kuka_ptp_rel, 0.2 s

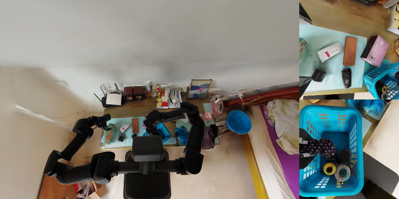R joints -83 -25 114 -111 20 -32 77, 248 -61 194, -8 -20 -98, -55 83 -12, 15. L joints 28 70 12 -126 13 32 -65, 324 312 240, 8 -49 -87, -99 -17 0, 90. Camera 56 -3 1396, 39 -2 -92, -3 -100 1

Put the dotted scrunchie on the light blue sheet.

R: PTP_REL {A1 0.94, A2 1.63, A3 -1.24, A4 1.24, A5 -0.52, A6 1.82, A7 -0.64}
R: GRIP(9.0)
L: GRIP(89.8)
